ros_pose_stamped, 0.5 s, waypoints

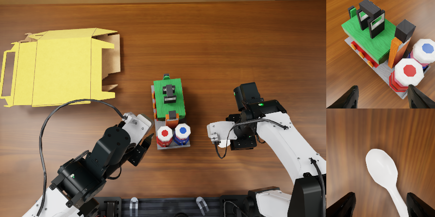R 207 -201 55, -4 8 -100, 100 7 -3, 52. L 205 76 177, 60 -48 -64, -63 -78 -2, 51. Camera 28 21 917, 31 0 -95, -1 -100 0
right_pose: {position: {x: 0.2072, y: -0.2011, z: 0.0546}, orientation: {x: -0.680, y: -0.732, z: -0.016, w: 0.039}}
right_gripper: {position: 0.0518}
left_pose: {position: {x: 0.2050, y: 0.0758, z: 0.1766}, orientation: {x: 0.852, y: -0.305, z: 0.403, w: 0.135}}
left_gripper: {position: 0.0514}

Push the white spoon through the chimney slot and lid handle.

right_pose: {position: {x: 0.2101, y: -0.2078, z: 0.0665}, orientation: {x: -0.927, y: -0.374, z: -0.002, w: -0.031}}
right_gripper: {position: 0.0517}
left_pose: {position: {x: 0.2049, y: 0.0758, z: 0.1765}, orientation: {x: 0.852, y: -0.305, z: 0.403, w: 0.135}}
left_gripper: {position: 0.0506}
